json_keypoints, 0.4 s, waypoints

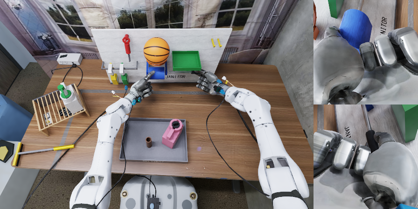R 769 -182 180, 45 88 17, -34 -1 94, 12, tips -51 -150 231, -54 -176 236, -27 -138 139, -6 -140 136, 14 -147 129. L 747 32 173, 44 -86 26, 51 0 -86, 60, tips -67 121 239, -69 198 239, -27 136 142, -7 138 139, 12 145 130. Camera 152 3 853, 52 1 -85, 2 -100 -1
{"right": {"points": [715.8, -287.3, 159.2, 774.9, -181.8, 164.5, 763.9, -182.0, 194.6], "thumb": [-51.1, -149.9, 230.6], "index": [-53.7, -176.3, 235.6], "middle": [-26.6, -138.3, 138.8], "ring": [-5.6, -140.1, 135.6], "little": [13.8, -146.9, 128.5]}, "left": {"points": [693.8, 135.0, 141.7, 767.1, 31.9, 138.5, 726.4, 32.0, 207.5], "thumb": [-66.6, 121.3, 239.0], "index": [-69.0, 197.7, 239.2], "middle": [-27.5, 136.2, 142.5], "ring": [-6.6, 138.2, 138.6], "little": [12.5, 145.0, 130.5]}}

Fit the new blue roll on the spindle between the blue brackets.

{"right": {"points": [715.9, -287.3, 159.3, 772.8, -181.8, 170.2, 766.0, -181.9, 189.0], "thumb": [-51.4, -149.3, 230.9], "index": [-53.6, -176.2, 235.6]}, "left": {"points": [704.7, 134.1, 141.9, 766.8, 30.9, 157.2, 747.8, 31.0, 189.4], "index": [-69.0, 197.6, 239.2]}}
